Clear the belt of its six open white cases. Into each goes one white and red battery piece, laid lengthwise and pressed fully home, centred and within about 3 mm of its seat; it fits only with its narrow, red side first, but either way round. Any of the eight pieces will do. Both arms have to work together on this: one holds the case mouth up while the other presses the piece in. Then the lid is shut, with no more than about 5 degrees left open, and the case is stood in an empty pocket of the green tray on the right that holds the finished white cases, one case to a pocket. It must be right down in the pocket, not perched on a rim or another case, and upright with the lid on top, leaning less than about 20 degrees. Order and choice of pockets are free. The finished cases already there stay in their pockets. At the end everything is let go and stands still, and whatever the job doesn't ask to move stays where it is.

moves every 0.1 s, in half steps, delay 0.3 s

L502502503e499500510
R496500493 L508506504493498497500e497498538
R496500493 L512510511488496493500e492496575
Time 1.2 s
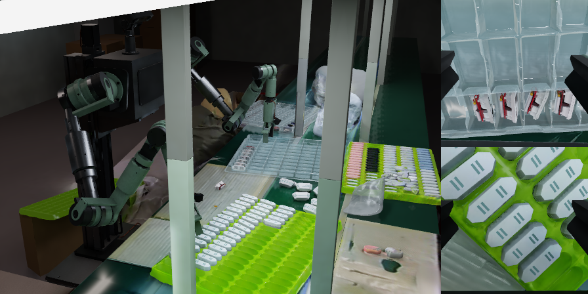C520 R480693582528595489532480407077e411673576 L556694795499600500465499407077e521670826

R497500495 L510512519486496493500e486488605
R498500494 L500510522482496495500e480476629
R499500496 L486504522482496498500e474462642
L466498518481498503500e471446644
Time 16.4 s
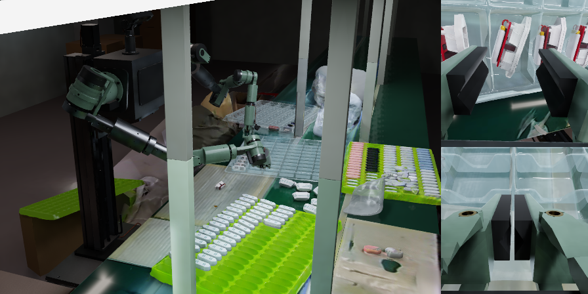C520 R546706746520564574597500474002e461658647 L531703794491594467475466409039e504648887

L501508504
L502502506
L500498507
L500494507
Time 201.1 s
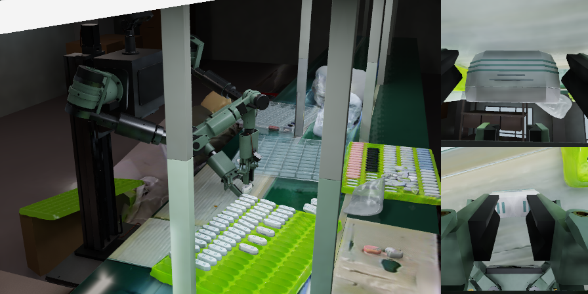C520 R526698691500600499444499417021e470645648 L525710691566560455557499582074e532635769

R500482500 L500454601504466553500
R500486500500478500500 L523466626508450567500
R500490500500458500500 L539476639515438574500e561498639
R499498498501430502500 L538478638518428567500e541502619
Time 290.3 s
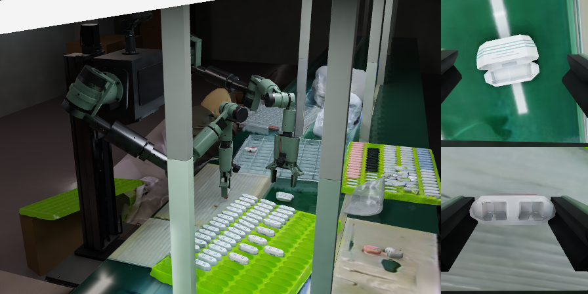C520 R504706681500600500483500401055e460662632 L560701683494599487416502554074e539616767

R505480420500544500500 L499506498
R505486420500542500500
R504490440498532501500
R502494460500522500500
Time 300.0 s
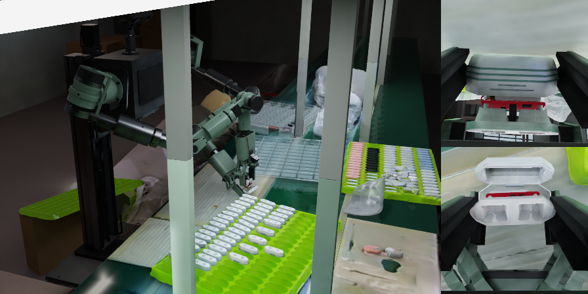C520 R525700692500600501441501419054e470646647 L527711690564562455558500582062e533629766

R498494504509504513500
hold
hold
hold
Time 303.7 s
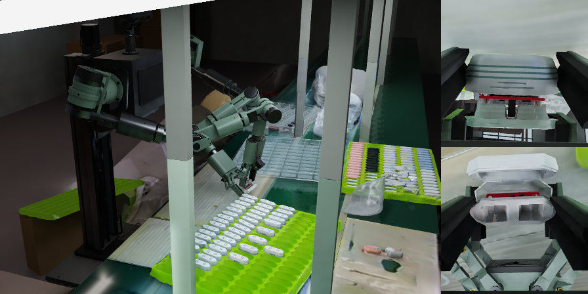C520 R524701692484598514440501420054e472641648 L526711691565561455557500582062e532630766

R497500502
R503500498
R508502494
R512504492
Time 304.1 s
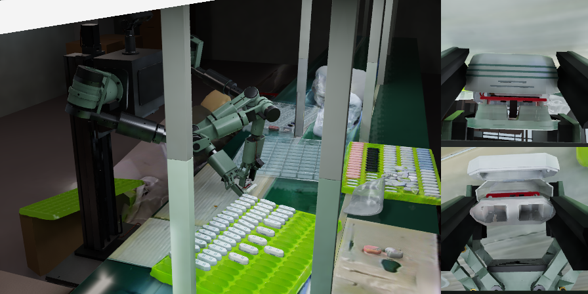C520 R524701693485598512439500420054e472642648 L526711691565561455557500582062e532630766

R507508496
R500512500
R500508500
hold
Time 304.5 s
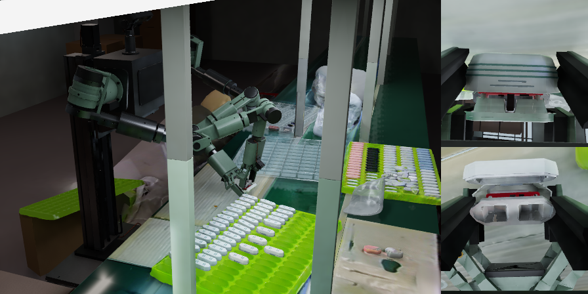C520 R525703692484598512440500420054e473641648 L526711691565561455557500582062e532630766

hold
hold
R500500500501500502514 L500500500500500500506
R498502501501502502514
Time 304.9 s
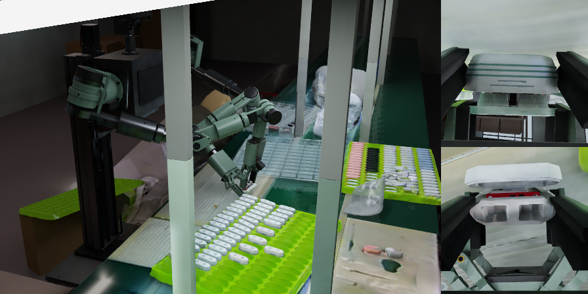C520 R525703692484598512440500420054e473641648 L526711691565561455557500582062e532630766

R500502500501502502512
R500502500501500502505
hold
hold
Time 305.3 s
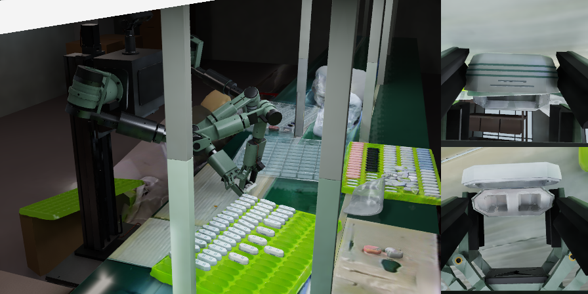C520 R524704692483598513439500421065e473641648 L526711691565561455557500582062e532630766

hold
hold
R502500499496496493460
R503502498491492487460
R506498498492494488467
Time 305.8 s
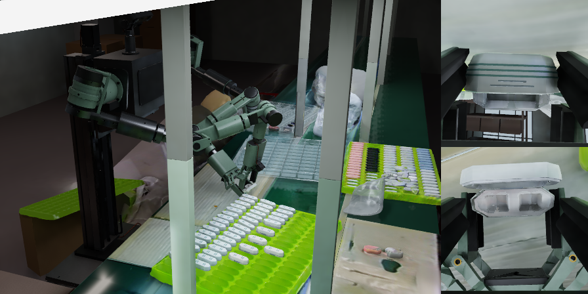C520 R524704692483598513439500421065e472642648 L526711691565561455557500582062e532630766

R502496499494496492487
R502496499
hold
R499506498
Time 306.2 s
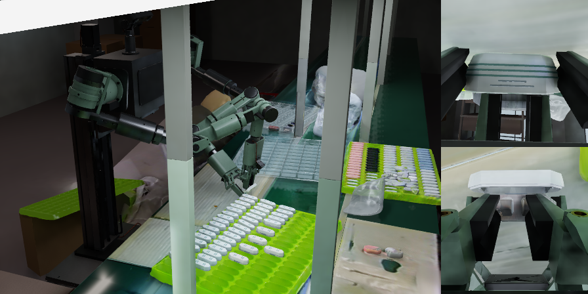C520 R526703692490599508442501418020e471643648 L526711691565561455557500582062e532630766

R497514499
R498508501
R500496500
R502482499
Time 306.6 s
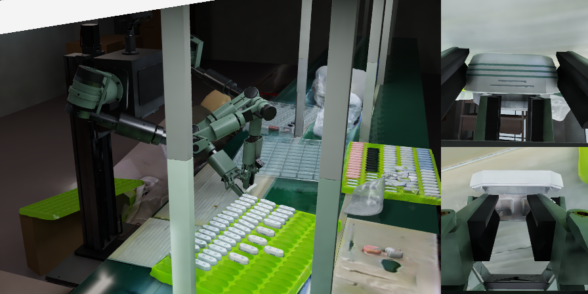C520 R526704692491599507443501418022e471644648 L526711691565561455557500582062e532630766

R503470498
R512468492
R520472487
R532490476
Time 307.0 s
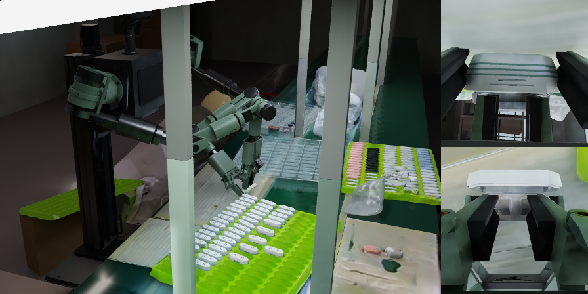C520 R526701692491599507443501418022e471643648 L526711691565561455557500582062e532630766

R542504470
R533518478
R514528493
R495516503
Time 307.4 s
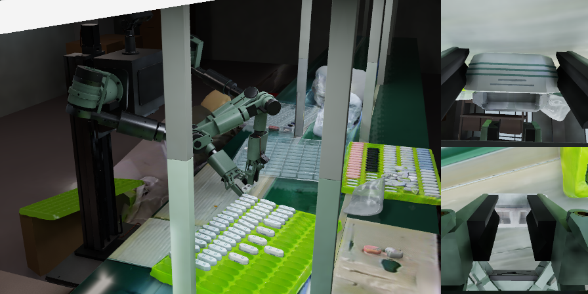C520 R532698687492599507444501417022e473639649 L526711691565561455557500582062e532630766

R480502513
R473496518
R470494520
R471498522
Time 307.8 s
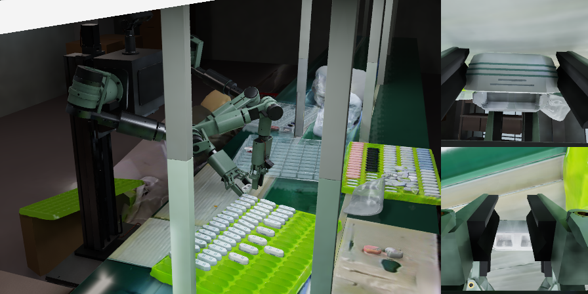C520 R533701687492599507443501418022e472639653 L526711691565561455557500582062e532630766

R473504520
R482510512e496514491
R491514504e501510483
R497504499
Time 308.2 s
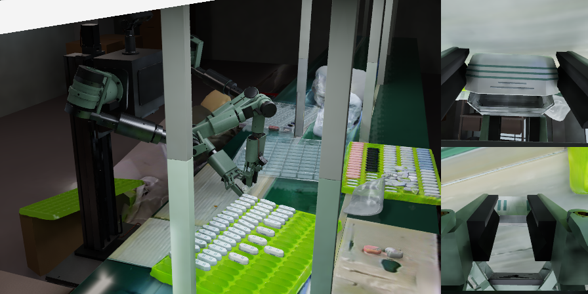C520 R527700691492599507443501418022e469643655 L526711691565561455557500582062e532630766

R500494500
R502482499
R503470498
R503480498
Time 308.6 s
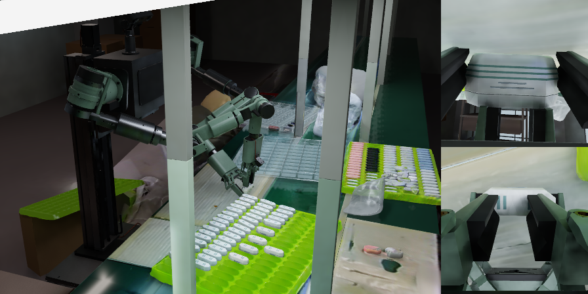C520 R526701692492599507443501418022e469644654 L526711691565561455557500582062e532630766

R500494500e506496491
Re505500489
hold
hold
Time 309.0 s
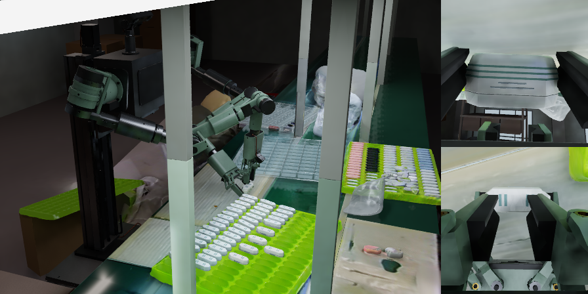C520 R526698692491599507443501418022e470642654 L526711691565561455557500582062e532630766

hold
L500500500500500500514
L500500500500500500513
L500502500500500500511
hold
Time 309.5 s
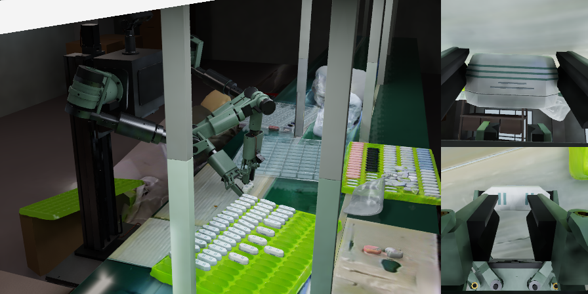C520 R526698692491599507443501418022e470643653 L526711691565561455557500582064e532630766

hold
hold
hold
R500498500500500500517
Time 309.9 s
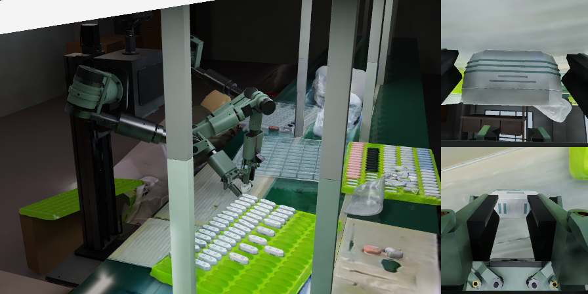C520 R526698692491599507443501418022e470643653 L526712691565562455557499582074e532630766

R502494499500500500517
R500488500500500500512 L493494504
R500484500 L489488509
R500486500502486499500 L474474519
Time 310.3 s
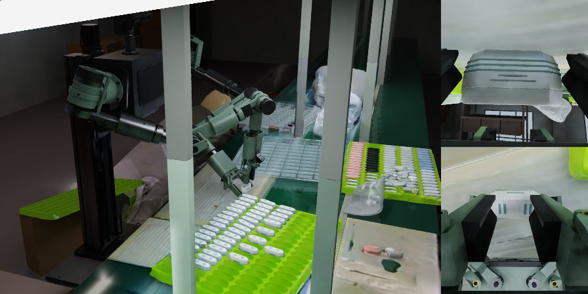C520 R526697692492599507443501418036e470642653 L526712691565562455557499582074e532630766

R500488500501472497500 L462460530
R500496500500444493500 L481454551494500492500
R498502501503420491500e506504477 L505450569490500485500e510526534
R497504499502410492500e507504471 L536450587486500478500e524530558
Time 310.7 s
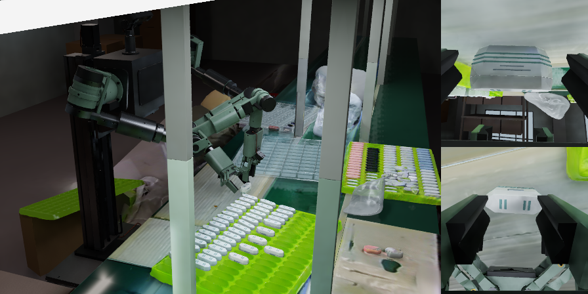C520 R526695692492599507452502412037e471641652 L520706696564562455558499582074e533631767

R499506498501400490500 L559452600480500473500
R498504501501404490500 L547466574486500478500
R497504499499410491500 L527482544492500488500
R499508498498416494500 L513492520497500495500e508514531
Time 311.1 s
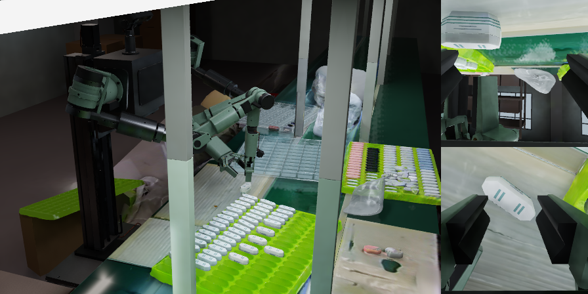C520 R525695692495600503523504403037e472642648 L526695713573545449558500582074e535635774

R500512500497422495500 L503498505
R500512500498456497500
R500510500499486498500
R500506500e493508507 Le501512516
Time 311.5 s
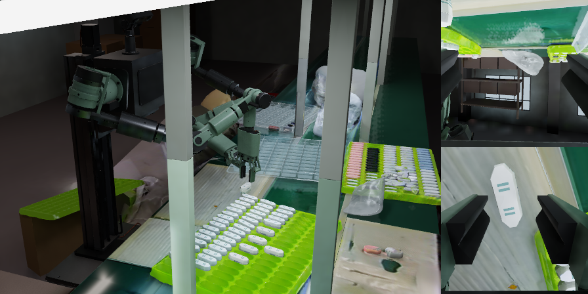C520 R525697692499600500579500438037e473643644 L530693719575540447558499582074e538637781

Re494506509 Le501512516
hold
hold
hold
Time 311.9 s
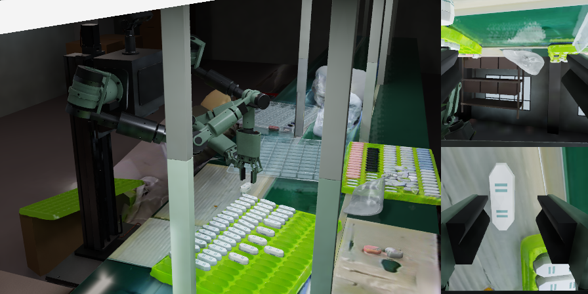C520 R526698691501600500582499443037e473643644 L530692719575540447558500582074e538638782

hold
R495510503
R487518506
R487526506
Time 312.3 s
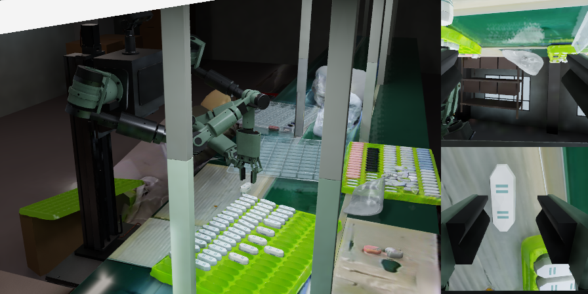C520 R526698692501600500582499443037e472644644 L530692719575540447557499582074e538639782

R492532503501502502500
R496530501
R498526501
R500514500500500500495
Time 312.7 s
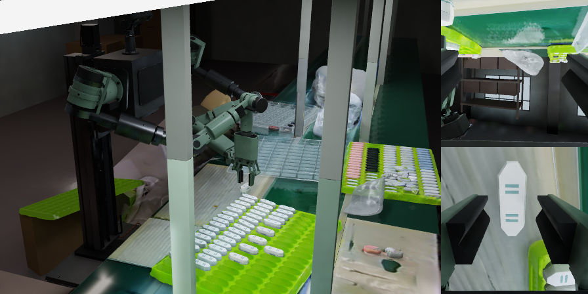C520 R523703693500600500582500443037e471646644 L530692719575540447558499582074e538639782

R500504500500500500495
R500500500500500500495
R500500500500500500491
R500500500500500500491
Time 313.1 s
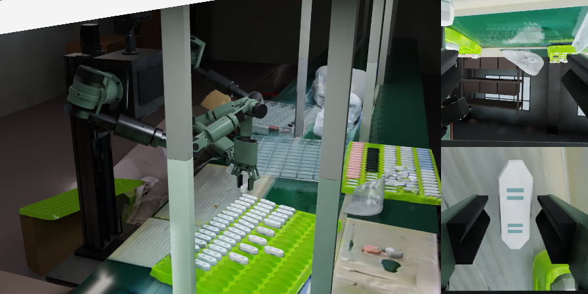C520 R523706693500600500582500443034e469648644 L530692719575540447558499582074e538639782

R500500500500500500491
R500500500500500500491
R500500500500500500495
R500500500500500500495
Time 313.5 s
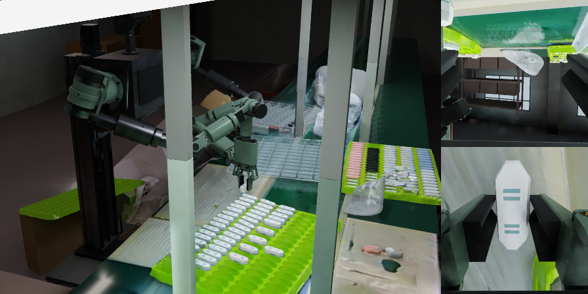C520 R523706693500600500582500443026e469648644 L530692719575540447558499582074e538639782

R500500500500500500495
R500500500500500500506
hold
hold
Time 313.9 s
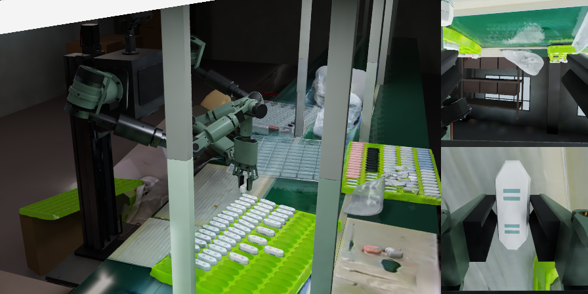C520 R523706693500600500582500443025e470648644 L530692719575540447558499582074e538640786

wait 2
R500490500 L519488521494500492500
R500480500 L536474543490500485500
R502454489499504498500 L554460577485500477500
R506430479499508498500 L564452604480500473500
R519442427500530500500 L544470584487500480500
R530462375500552500500 L524482551492500488500
R535482350500558500500 L510492522
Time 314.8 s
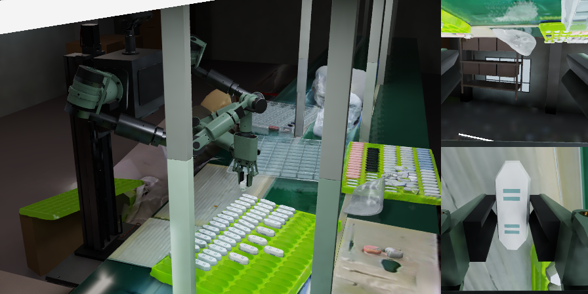C520 R523698691501600500580499441025e471646641 L540685734580520444558499582074e542642798

R535494350500560500500 L502500506e498510526
R535500347500562500500e493510435 Le496512527
R537500349500562500500e493504442
R533502351500562500500
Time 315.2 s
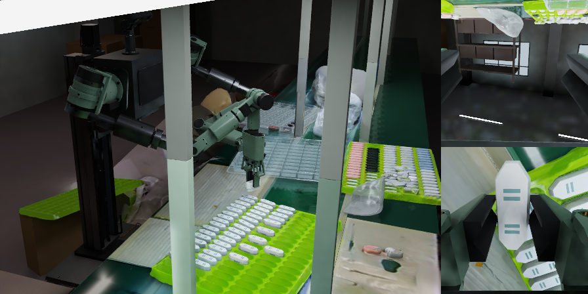C520 R530692666501600500554500416025e473645630 L543682741581514443558499582074e544642807

R532500349500560500500
R537500341500564500500 Le497508521
R538502336500566500500 Le496510527
R535510347500560500500
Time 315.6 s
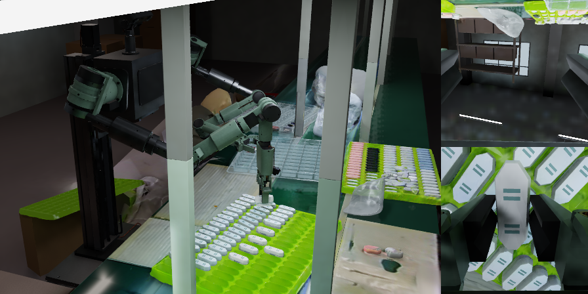C520 R537692633500600500509500400025e473644615 L543682741581514443558500582074e543643810

R531518362500556500500
R520518410499536498500e506476477
R510518453499518498500e504490495
R503512483500508500500 Le495508522
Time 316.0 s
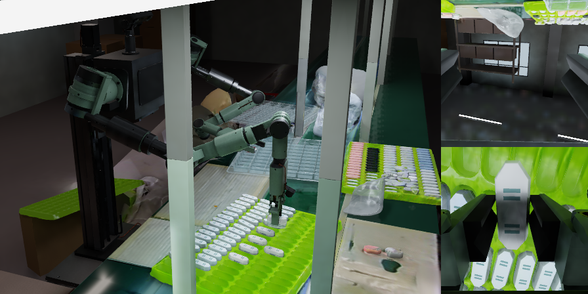C520 R545694600500600500461500408025e473638602 L543682741581514443558500582074e543644813

R502502496 Le495508522
hold
hold
hold
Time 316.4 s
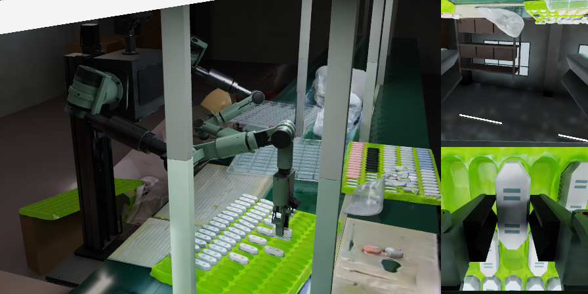C520 R547697591501600500450500414025e474636599 L543682741581514443558500582074e543645814

hold
hold
hold
hold
hold
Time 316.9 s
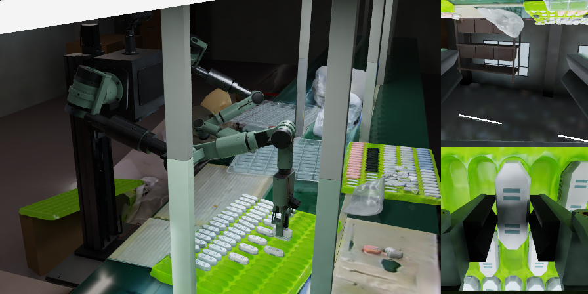C520 R547697590500600500450500414025e474636599 L543682741581514443558500582074e542645815

R501510497503500498490
R502522496507500496490
R502530499
R500536500
R500532500
R500526500
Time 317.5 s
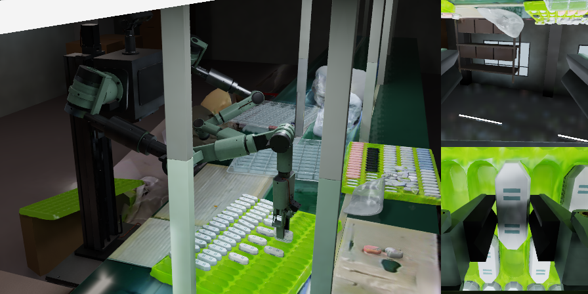C520 R548700590503600502449503414025e473637598 L543682741581514443558500582074e542645815

R500514500500500500514
R499506503500500500511
R499502503500500500509
hold
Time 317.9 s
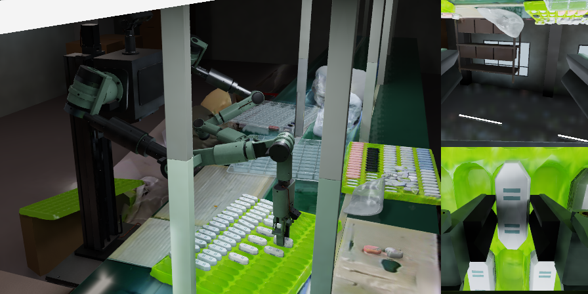C520 R548706589503600502449503414026e472639598 L543682741581514443558500582074e542645815

R500482500
R500464500
R500450500
R502440499e513478508
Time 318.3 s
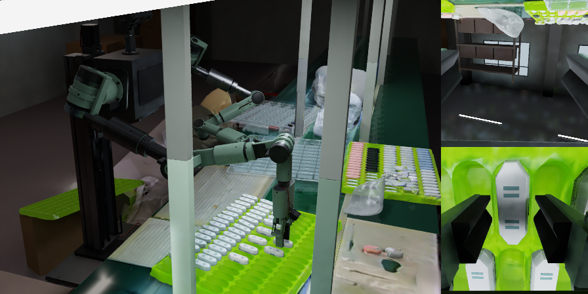C520 R548705590503600502449503414034e472638598 L543682741581514443558500582074e542645815

R502464499e508488509
R500492500
hold
hold
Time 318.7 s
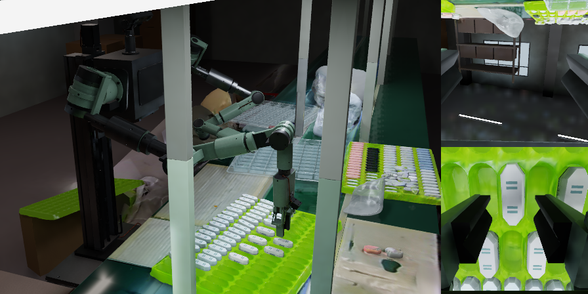C520 R548695589503600502449503414034e473636599 L543682741581514443558500582074e542645815

hold
R496488501500500500540
R490476499499500498540
R460466498494500492531
R432458495489500488512
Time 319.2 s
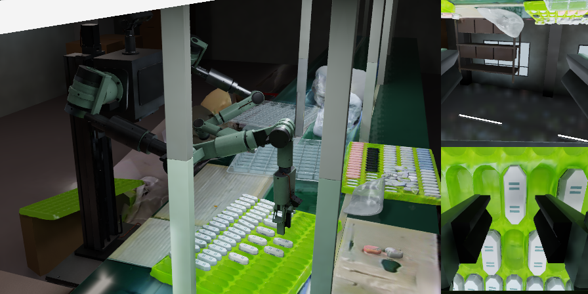C520 R548694589503600502449504414044e472637599 L543682741581514443558500582074e542645815

R415462494486500486500
R409464493485500484500
R431476493489500488500
R455484497494500492500
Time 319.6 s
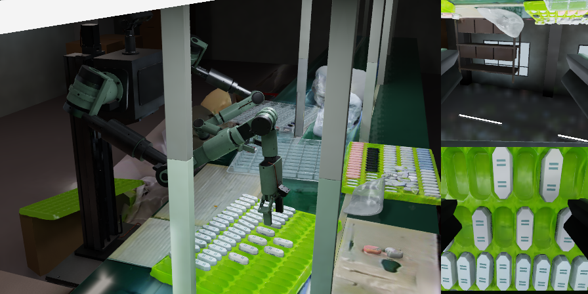C520 R538686589511599497450502414074e467645597 L543682741581514443558500582074e542645815

R477492498
R494498499
hold
hold
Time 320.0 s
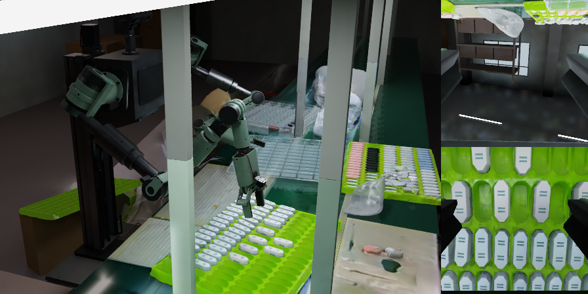C520 R525681588518598490450500413074e458655595 L543682741581514443558500582074e542645815

L517502482493494514460
L532504465484490530460
L557508438468480553461
L579512416457472572481e519462526
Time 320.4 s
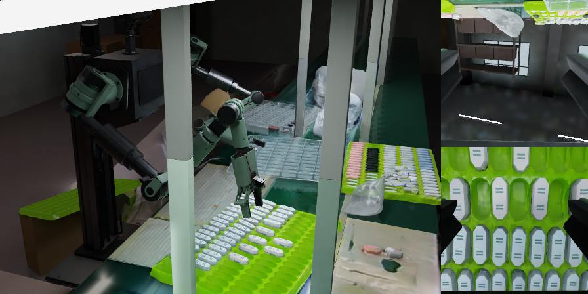C520 R524681588518598490450500413074e458655594 L545682739581517444556504583065e543644816

L576512445456464575500e513474542
L566512480454458576500
L552514516458450574500
L543512543461444571500
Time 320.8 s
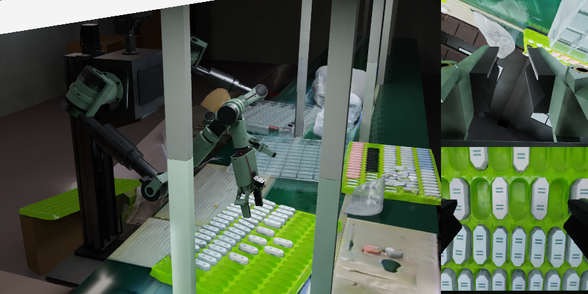C520 R524681588518598490450500413074e458655594 L559684725578540452525551583024e546638821

L526516564462436569500e484518556
L514516579465430566500e477532549
L494518588469422561500
L482516596474416558500
